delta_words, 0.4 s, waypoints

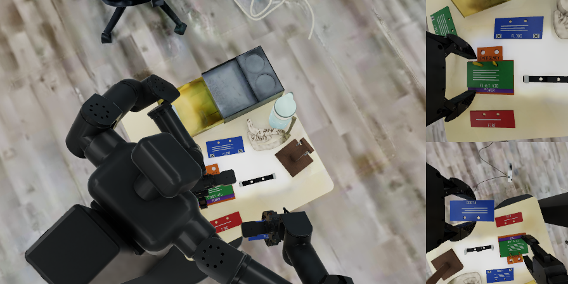R 187 1862 68, -14 99 -2, -12 0 99, 64. L -48 1963 212, 0 100 0, 24 0 -97, 91. Camera 1981, 0 98 20, 100 0 0

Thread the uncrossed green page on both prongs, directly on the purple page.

R right 0 close 12 L up 14 open 1
